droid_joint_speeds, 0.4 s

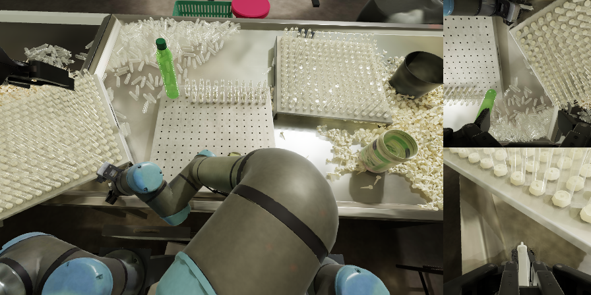R joints 141 -52 109 -185 -72 168, 275 376 17, 13 63 -77, 94 -31 -10, 14. L joints 72 -126 112 -105 -83 -15, 380 357 411, 48 -2 -88, 1 100 -2, 87. Camera 86 2 747, 43 1 -90, 3 -100 1

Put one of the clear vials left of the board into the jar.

[-0.01, -0.07, 0.03, 0.05, 0.00, -0.01, 1.00, 0.00, 0.00, 0.00, 0.00, 0.00, 0.00, 0.00]
